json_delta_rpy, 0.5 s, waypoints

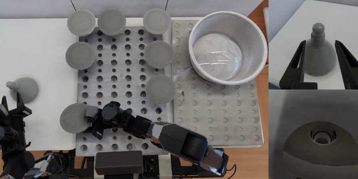R 146 186 71, -14 93 -34, 92 0 -39, 31. L 254 434 131, 91 33 -24, 33 -94 -1, 47. Camera 126 -9 868, 20 -1 -98, -2 -100 1

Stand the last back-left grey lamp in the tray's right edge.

{"right": {"position": {"x": -2.0, "y": 0.0, "z": -8.0}, "rotation": {"roll": -0.7, "pitch": 0.1, "yaw": 0.3}, "grip": 0.00}, "left": {"position": {"x": -0.9, "y": 1.4, "z": -1.0}, "rotation": {"roll": 0.0, "pitch": 0.2, "yaw": 0.2}}}
